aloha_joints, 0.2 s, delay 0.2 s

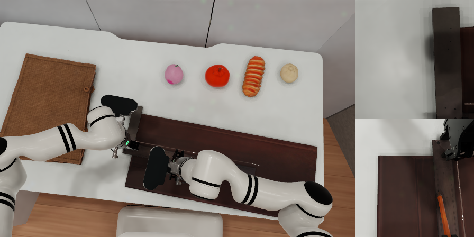R joints 50 112 44 100 -141 84 -3, 257 9 84, 15 21 -97, 99 -12 12, 7. L joints -49 -95 -38 -76 -61 70 127, 302 164 23, 0 0 -100, -9 -100 -1, 32. Camera 177 -14 971, 24 3 -97, 11 -99 0
[-0.862, -1.662, -0.664, -1.318, -1.061, 1.230, 2.225, 0.52, 0.871, 1.948, 0.766, 1.742, -2.463, 1.472, -0.044, 0.11]

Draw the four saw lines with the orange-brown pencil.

[-0.862, -1.662, -0.664, -1.318, -1.061, 1.230, 2.225, 0.00, 1.002, 2.026, 0.742, 1.606, -2.443, 1.418, 0.010, 0.00]
